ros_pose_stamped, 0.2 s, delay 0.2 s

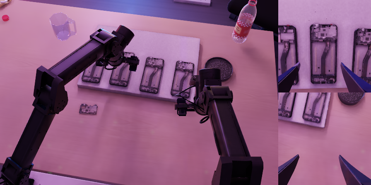R 328 -242 129, 39 8 -92, 18 -98 -1, 86. L 511 73 64, 38 -1 -93, -1 -100 0, 87. Camera -227 -137 1066, 53 9 -84, 17 -99 0
right_pose: {position: {x: 0.3278, y: -0.2419, z: 0.1288}, orientation: {x: -0.975, y: -0.085, z: -0.204, w: 0.024}}
right_gripper: {position: 0.0861}
left_pose: {position: {x: 0.5110, y: 0.0730, z: 0.0644}, orientation: {x: 0.981, y: -0.005, z: 0.192, w: 0.003}}
left_gripper: {position: 0.0869}

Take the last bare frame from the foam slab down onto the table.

right_pose: {position: {x: 0.3275, y: -0.2420, z: 0.1287}, orientation: {x: -0.975, y: -0.085, z: -0.204, w: 0.024}}
right_gripper: {position: 0.0875}
left_pose: {position: {x: 0.5158, y: 0.1351, z: 0.0669}, orientation: {x: 0.987, y: -0.002, z: 0.161, w: 0.000}}
left_gripper: {position: 0.0873}
